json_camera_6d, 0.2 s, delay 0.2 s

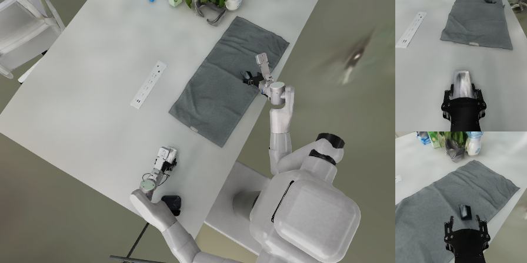R 273 -275 1261, -24 -47 85, 94 -32 9, 70. L -145 134 1230, 25 -43 87, 93 36 -9, 56. Camera 1246, 0 -24 -97
{"right": {"position": [0.273, -0.275, 1.261], "rotation": [-0.230, -0.823, -0.520, 0.942, -0.322, 0.092], "gripper": 0.070}, "left": {"position": [-0.145, 0.134, 1.230], "rotation": [0.278, -0.826, -0.490, 0.928, 0.363, -0.087], "gripper": 0.056}}

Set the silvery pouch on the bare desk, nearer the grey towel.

{"right": {"position": [0.273, -0.275, 1.261], "rotation": [-0.230, -0.823, -0.519, 0.942, -0.322, 0.093], "gripper": 0.070}, "left": {"position": [-0.143, 0.133, 1.231], "rotation": [0.278, -0.825, -0.491, 0.927, 0.365, -0.088], "gripper": 0.015}}
